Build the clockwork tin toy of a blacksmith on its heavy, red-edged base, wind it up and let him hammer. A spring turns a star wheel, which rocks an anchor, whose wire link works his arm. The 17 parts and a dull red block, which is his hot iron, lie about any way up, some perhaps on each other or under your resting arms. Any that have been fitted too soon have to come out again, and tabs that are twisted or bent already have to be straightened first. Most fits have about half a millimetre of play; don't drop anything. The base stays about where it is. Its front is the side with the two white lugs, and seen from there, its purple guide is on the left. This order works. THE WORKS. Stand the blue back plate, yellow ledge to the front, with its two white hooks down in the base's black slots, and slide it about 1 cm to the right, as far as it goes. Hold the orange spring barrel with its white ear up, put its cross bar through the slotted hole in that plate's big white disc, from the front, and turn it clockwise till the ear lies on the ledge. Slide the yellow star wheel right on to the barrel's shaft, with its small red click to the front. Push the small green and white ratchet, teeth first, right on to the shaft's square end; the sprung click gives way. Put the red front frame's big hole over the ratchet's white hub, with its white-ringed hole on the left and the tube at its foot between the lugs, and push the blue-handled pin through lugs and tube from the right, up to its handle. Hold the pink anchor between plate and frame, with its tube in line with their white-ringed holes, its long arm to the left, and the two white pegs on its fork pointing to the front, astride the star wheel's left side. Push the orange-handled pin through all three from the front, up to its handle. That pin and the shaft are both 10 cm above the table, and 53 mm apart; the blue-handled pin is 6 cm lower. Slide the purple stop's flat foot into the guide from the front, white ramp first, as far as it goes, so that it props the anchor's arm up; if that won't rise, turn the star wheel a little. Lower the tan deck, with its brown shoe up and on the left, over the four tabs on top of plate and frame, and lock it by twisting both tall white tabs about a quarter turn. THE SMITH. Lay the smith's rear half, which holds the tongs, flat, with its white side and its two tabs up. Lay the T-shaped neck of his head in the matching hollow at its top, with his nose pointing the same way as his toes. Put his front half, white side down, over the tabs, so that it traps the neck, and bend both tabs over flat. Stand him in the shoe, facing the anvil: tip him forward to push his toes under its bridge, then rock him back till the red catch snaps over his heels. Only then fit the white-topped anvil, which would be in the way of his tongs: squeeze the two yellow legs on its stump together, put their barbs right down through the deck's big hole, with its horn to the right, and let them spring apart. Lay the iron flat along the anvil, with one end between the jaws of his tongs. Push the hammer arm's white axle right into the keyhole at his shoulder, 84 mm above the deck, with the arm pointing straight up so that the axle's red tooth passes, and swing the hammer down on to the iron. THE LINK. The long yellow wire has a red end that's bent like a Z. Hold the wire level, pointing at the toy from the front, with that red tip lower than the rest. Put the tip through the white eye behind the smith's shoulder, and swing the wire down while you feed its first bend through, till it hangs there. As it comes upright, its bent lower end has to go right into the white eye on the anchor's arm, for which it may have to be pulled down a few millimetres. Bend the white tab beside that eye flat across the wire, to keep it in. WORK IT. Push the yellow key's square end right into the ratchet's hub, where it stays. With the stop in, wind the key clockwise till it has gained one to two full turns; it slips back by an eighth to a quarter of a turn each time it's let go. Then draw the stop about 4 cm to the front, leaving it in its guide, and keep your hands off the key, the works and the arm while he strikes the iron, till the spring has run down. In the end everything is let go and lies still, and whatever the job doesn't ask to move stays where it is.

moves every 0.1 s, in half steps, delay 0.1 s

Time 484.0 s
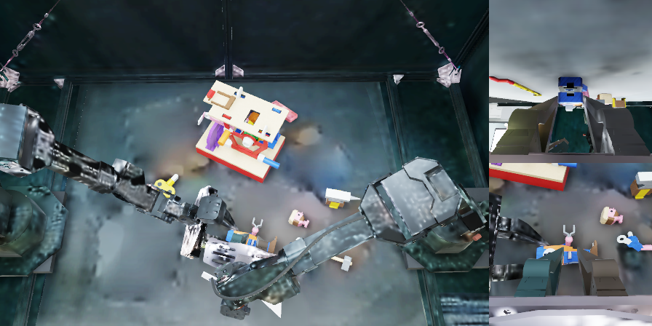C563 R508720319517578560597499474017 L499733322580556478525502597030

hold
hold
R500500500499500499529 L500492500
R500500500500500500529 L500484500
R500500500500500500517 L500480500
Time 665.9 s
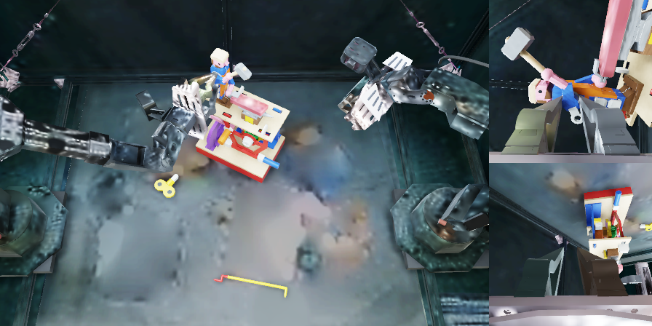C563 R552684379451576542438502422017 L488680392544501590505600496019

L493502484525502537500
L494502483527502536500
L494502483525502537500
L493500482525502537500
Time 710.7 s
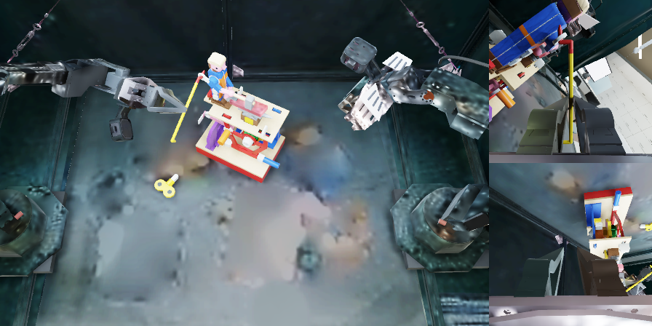C563 R552684379451576542438502422017 L474688375588500453474417451004

L508526523536500479496
L510526524536500479496
L510524527536500479496
L510520527537500478496
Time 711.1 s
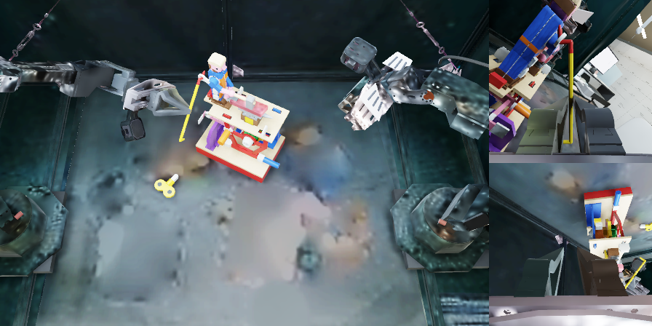C563 R552684379451576542438502422017 L476692377588499453464434434004

L510520530538500479497
L511518531538500479496
L510518530535500482496
L507512524524498487497
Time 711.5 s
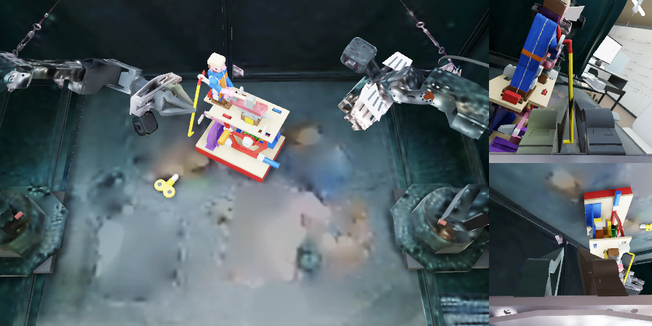C563 R552684379451576542438502422017 L478695381588499452456457421004

L505512523518498490496
L504512524516498490497
L504512524516498490497
L504512521516498490497
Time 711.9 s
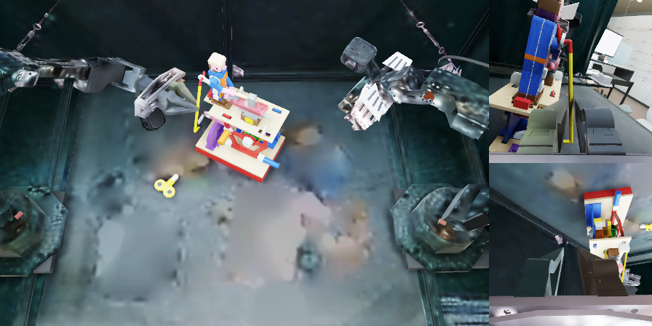C563 R552684379451576542438502422017 L479697383588499452454470417004

L503514523517498492497
L503512520513500493497
L500510517507500496497
L498508513
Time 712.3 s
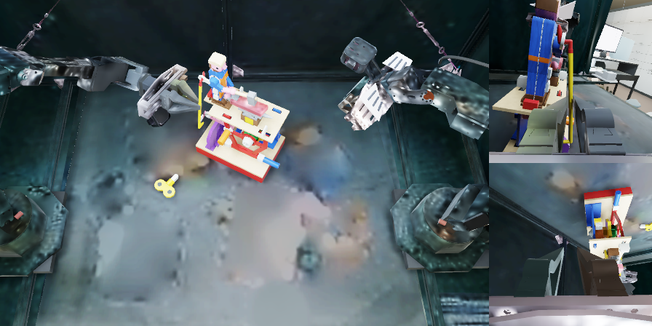C563 R552684379451576542438502422017 L480698385588498452453479415004

L497504511
L497504508
L497504508
L497504508
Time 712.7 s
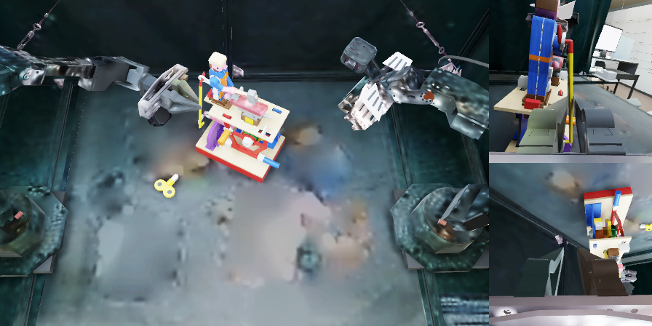C563 R552684379451576542438502422017 L480698385587498452452480414004

L497502508
L497500506
hold
hold
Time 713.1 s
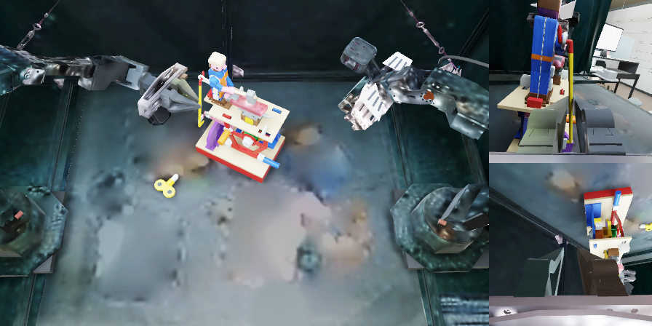C563 R552684379451576542438502422017 L480699386588498452452480414004

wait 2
L503498503503500497496
L506496506504500496496
L507496507507500493496
L508496509509500492496
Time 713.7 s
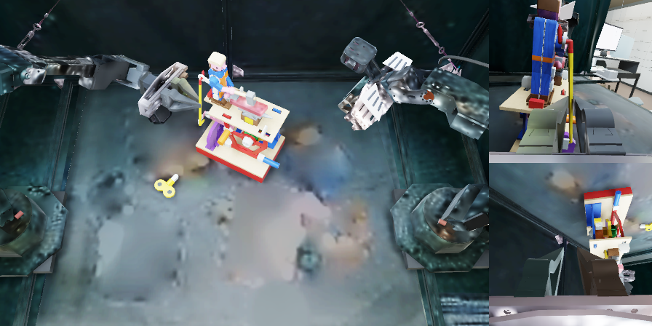C563 R552684379451576542438502422017 L480699387588498452452483414004

L508498509511500492496
L507500507511500492496
L507500507513500493496
L506500509513500493496
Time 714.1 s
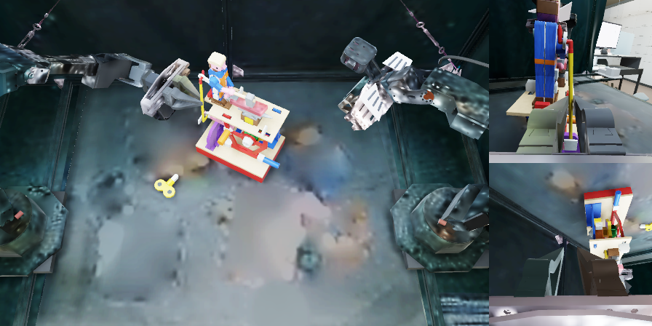C563 R552684379451576542438502422017 L482699388587497451451491413004

L506500509514500492496
L507500510514500492496
L506498506509500494496
L504498501
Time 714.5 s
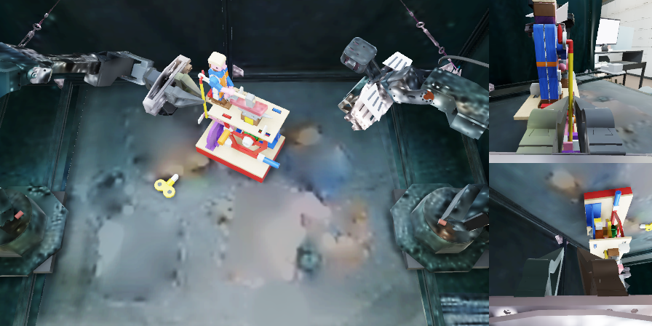C563 R552684379451576542438502422017 L482699390587497451451500413004

hold
hold
L500500500500500500514
L500500500500500500511
L500500500500500500508
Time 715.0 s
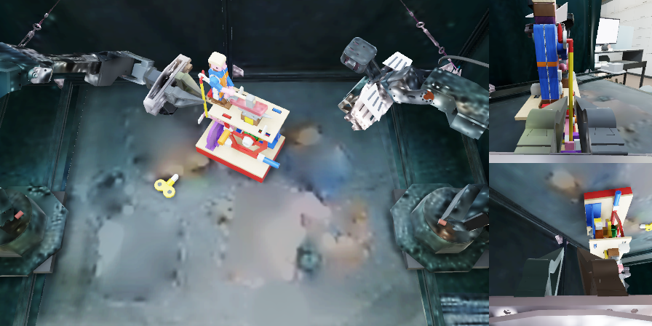C563 R552684379451576542438502422017 L483699390587497451451501413010

hold
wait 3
L474500514
L447502529
L452500528
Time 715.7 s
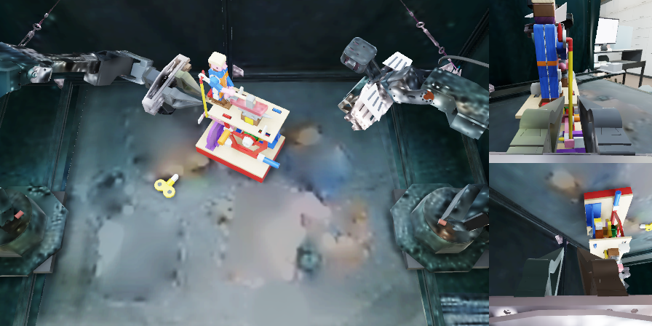C563 R552684379451576542438502422017 L480699391587497451451501413014

L463520511501500516500
L475540491504502530500
L480552480508502540500
L482552479511502543500
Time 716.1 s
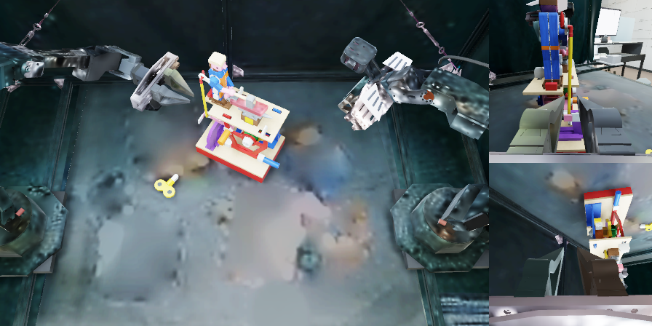C563 R552684379451576542438502422017 L474704394587507451451498413014

L480552480512500544500
L482554479512500544500
L479552481514500543500
L478552480517500543500
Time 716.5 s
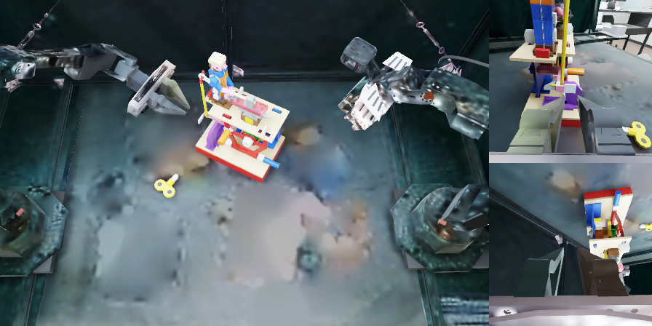C563 R552684379451576542438502422017 L470714392582532453453491412014

L472550486519498540500
L469550488522498540500
L468546496524496538500
L466542503525496537500
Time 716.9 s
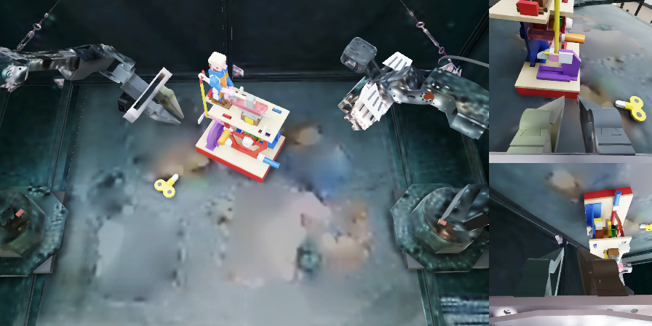C563 R552684379451576542438502422017 L465723392572556460457491410014

L463538508528494534500
L462534512529494533500
L460530517531494531500
L463524522534494529500
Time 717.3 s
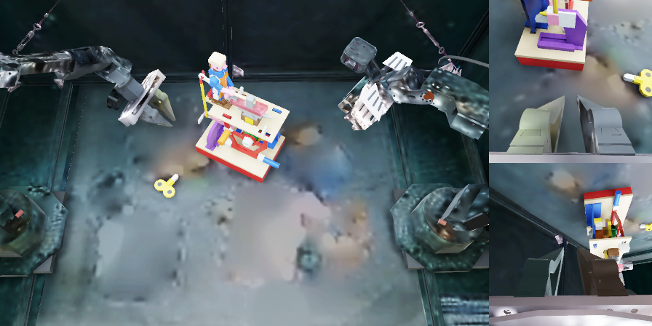C563 R552684379451576542438502422017 L459729395560575474463497407014

L464516527537494526500
L466510531539494523500
L470500535542496520500
L470494538542496517500
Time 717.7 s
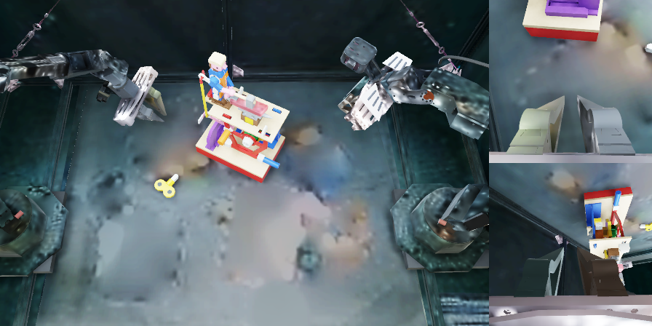C563 R552684379451576542438502422017 L452732402549587494468512406014

L477486539544498513500
L480480539544498510500
L487470538545500506500
L493464538547502505500
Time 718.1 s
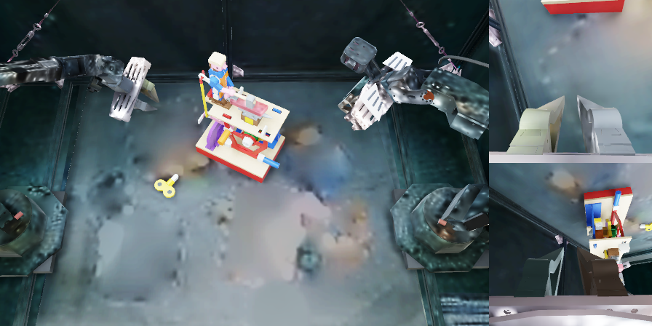C563 R552684379451576542438502422017 L448729410542589519470533411014

L501456533547504499500
L507450530547506496500
L507466516531506497500
L506484503516504502500
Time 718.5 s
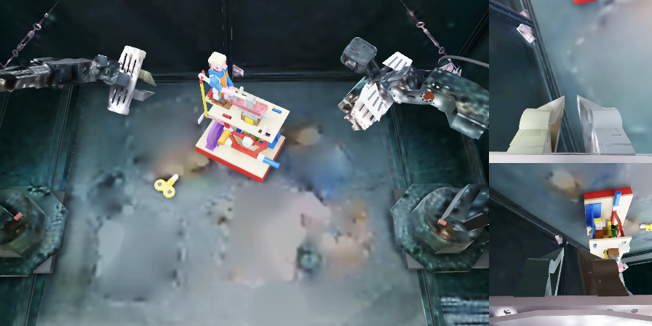C563 R552684379451576542438502422017 L447721417542581541471555422014

L503498494506504503500
L503502492504506501500
L503500492
L504500493
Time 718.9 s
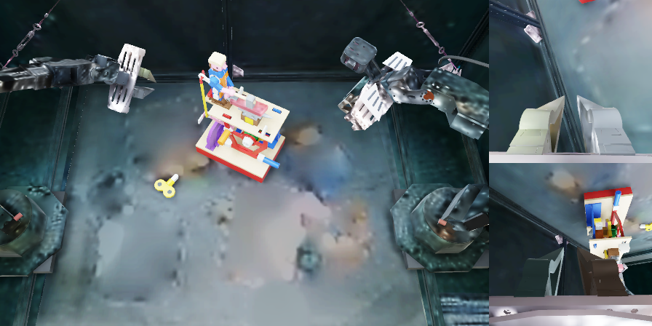C563 R552684379451576542438502422017 L447720418542579544470558424014

L503500494
L503500494
hold
hold
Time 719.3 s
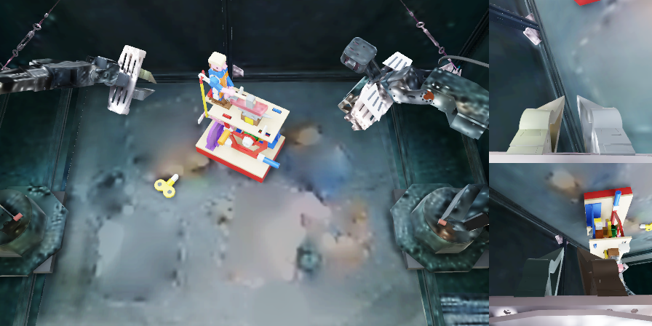C563 R552684379451576542438502422017 L448720417543579544469558425014

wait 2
L506478509514502497500
L511456517528504492500
L521436516537510486500
L525430512540512483500
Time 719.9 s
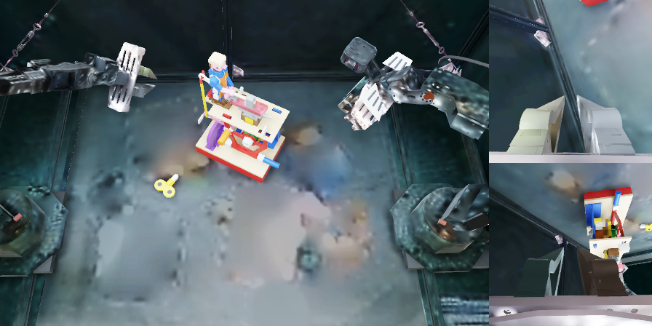C563 R552684379451576542438502422017 L449716418546573551469567432014

L530428502537514480500
L530430496534514480500
L523452495523514486500
L524454485523520489500
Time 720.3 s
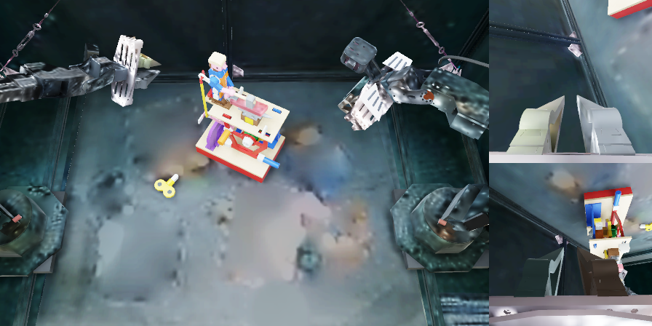C563 R552684379451576542438502422017 L454703419556555562475583450014

L528444478527524487500
L534432466530526482500
L539430456527528479500
L539434445523530478500
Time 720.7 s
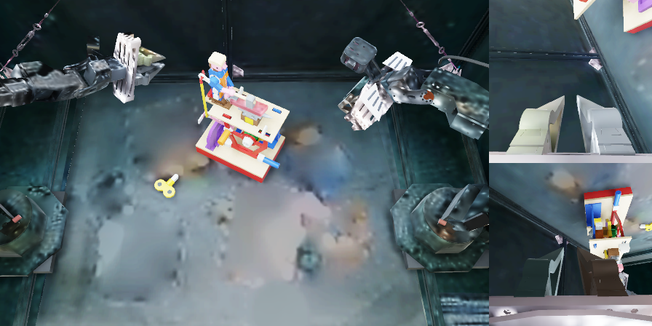C563 R552684379451576542438502422017 L459693415569539561477592467014

L537438441523532478500
L536448434519534479500
L534456430517534480500
L523474449510524487500
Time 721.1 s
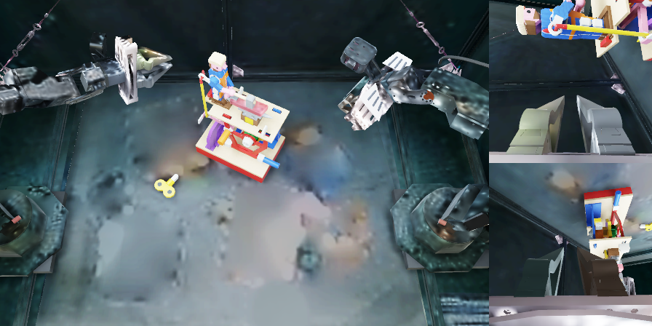C563 R552684379451576542438502422017 L465682404584521550485598484014

L523486446507526487500
L522494437507530487500
L519498451504524490500
L517530461500520494500
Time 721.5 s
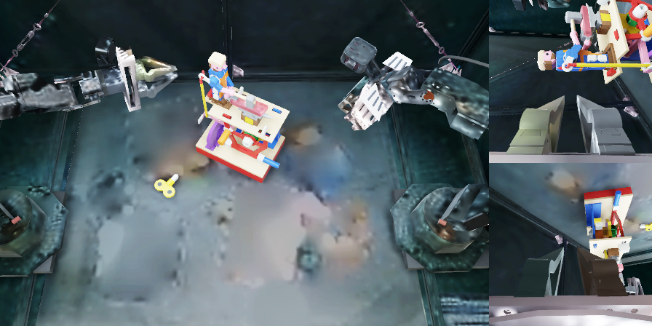C563 R552684379451576542438502422017 L469678394592511536491599492014

L519560468497518494500
L520572469497518494500
L513578479496512496500
L506584492497506497500
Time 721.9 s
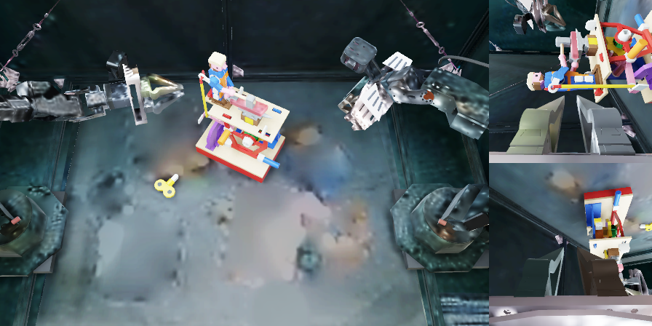C563 R552684379451576542438502422017 L472686388596507526494600494014

L501588499
L496588501497496500500
L490584504497494500500
L490568504497494500500
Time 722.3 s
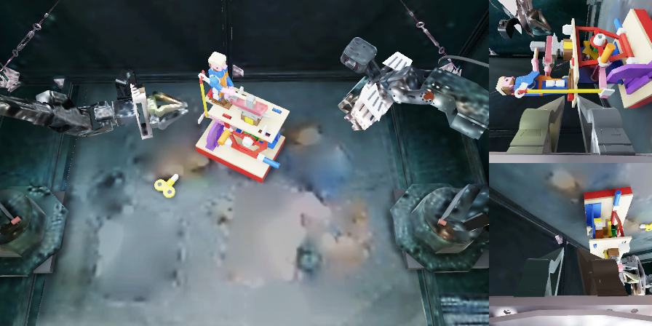C563 R552684379451576542438502422017 L472700387597506524495600494014

L493558504499494501500
L494552506499494501500
L496548504499494501500
L497538503
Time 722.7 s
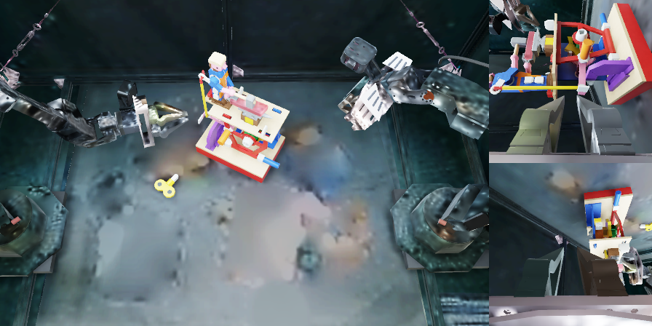C563 R552684379451576542438502422017 L471709388596506527495600495014

L506526503
L510516504
L517510506
L520508509
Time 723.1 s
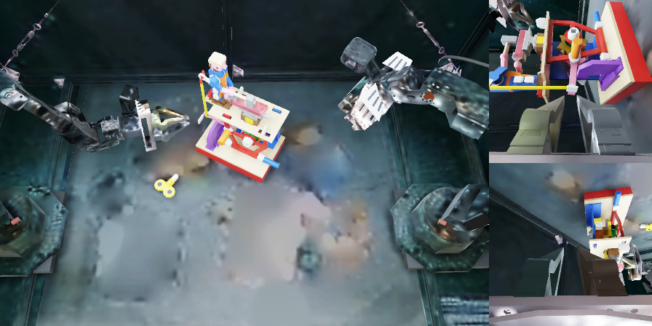C563 R552684379451576542438502422017 L472712388596507528495600494014

L518508510
L518508510
L514508509
L508506506
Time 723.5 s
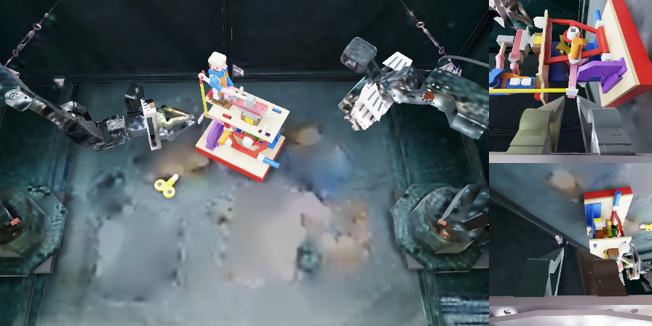C563 R552684379451576542438502422017 L475713389596507528495600494014

L503506506
L503506506
L503506506
L503504506
L501502504
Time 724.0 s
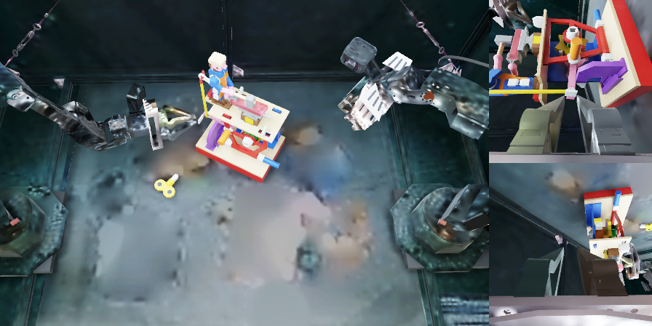C563 R552684379451576542438502422017 L475713389596507528495600494014

hold
hold
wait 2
L500500500500500500485
L500500500500500500485
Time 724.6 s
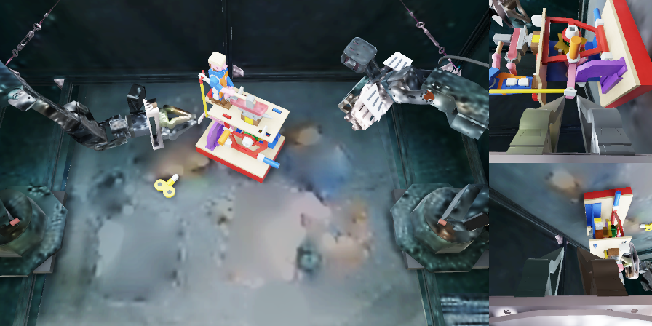C563 R552684379451576542438502422017 L475713389596507528494600494009

hold
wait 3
L503500494
L506500492501502501500
L510502487
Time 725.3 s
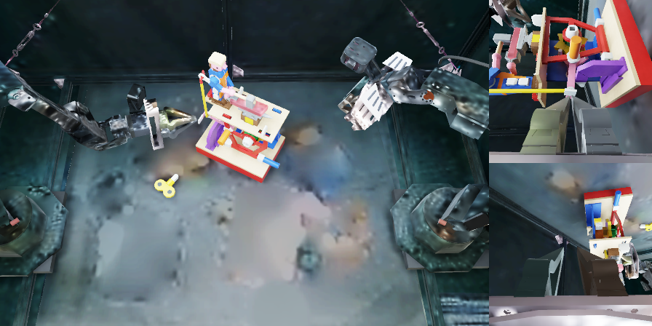C563 R552684379451576542438502422017 L476714389596507528494600494000

L511502486503504500500
L511500486
L513500485503504500500
L513500482
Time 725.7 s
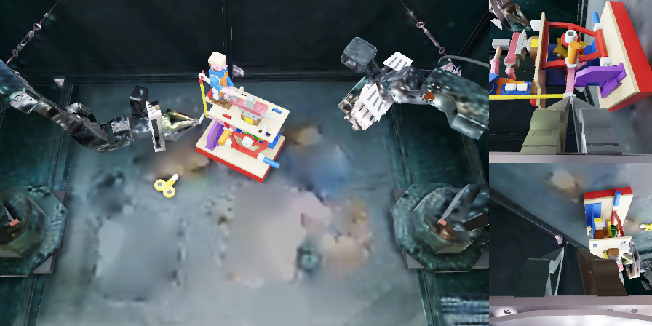C563 R552684379451576542438502422017 L477714388596507527494600494000

L514498483503506500500
L513500490503502500500
L511500500501498499500
L508500506500496500500
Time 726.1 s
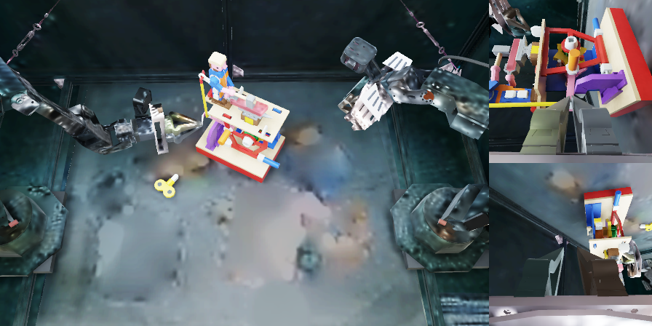C563 R552684379451576542438502422017 L479714386596507526494600495000

L507500510500494500500
L506498514500494500500
L506498514501494499500
L504498516
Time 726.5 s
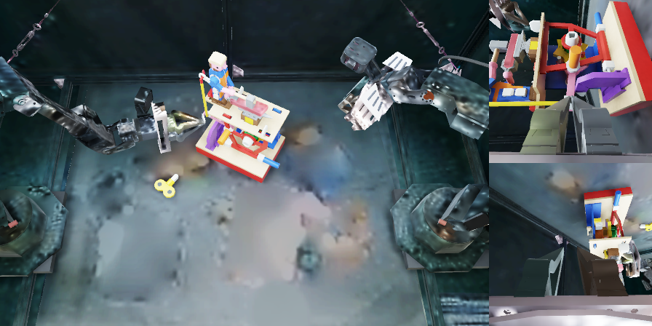C563 R552684379451576542438502422017 L480714388595507529495600494000

L504500516501496499500
L504498518501494499500
L501498521500494500500
L498498518
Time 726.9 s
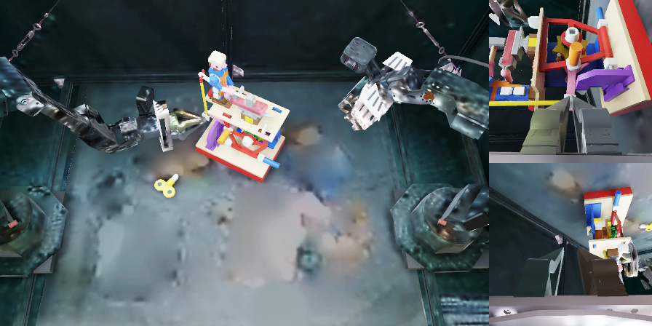C563 R552684379451576542438502422017 L481714389595507530495600494000

L498496516
L498496516
L498496516
L498496516
L498496516
L498496516
L498496516
L498496516
L498494516
L498494516
L498496516
L498496516
L498496516
L498494516
R473492496497502494530 L479492510
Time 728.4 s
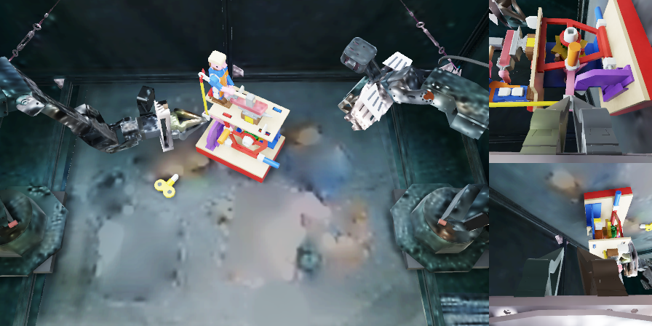C563 R552684379451576542438502422017 L481714389595507530494600494000

R445486490496502490530 L458492502
R421478482494498489518 L441488497501494499500
R444482485497496491500 L455488497
R445480487500500492500 L472484503511496506500
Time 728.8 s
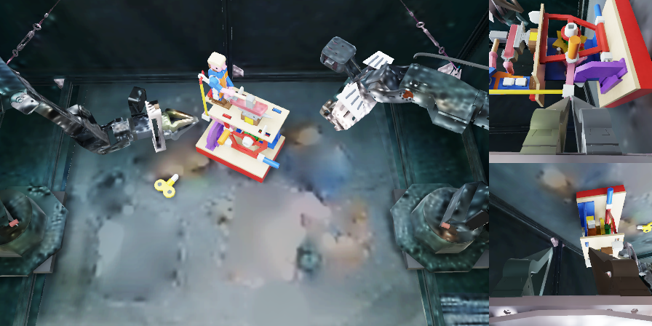C563 R544684377455581539437503422047 L476714389594507532495600493000

R435480485500502492500 L480482508517496514500
R421478474501500490500 L480476511521494519500
R446482480503500494500 L483484508514494514500
R449482480504502496500 L484486510514494514500
